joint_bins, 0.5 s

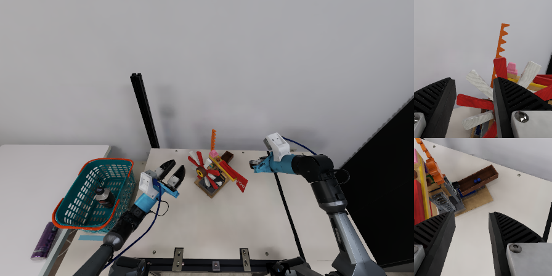R joints 10 70 -86 11 69 -11, 313 -177 322, 61 31 -73, 40 -91 -6, 39. L joints -7 59 -21 38 -48 -39, 309 139 287, 82 -55 14, -57 -81 14, 40. Camera -87 36 853, 70 -2 -71, 1 -100 3

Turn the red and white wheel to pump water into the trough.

128 128 127 128 129 128 107 129 128 128 129 127 127 106
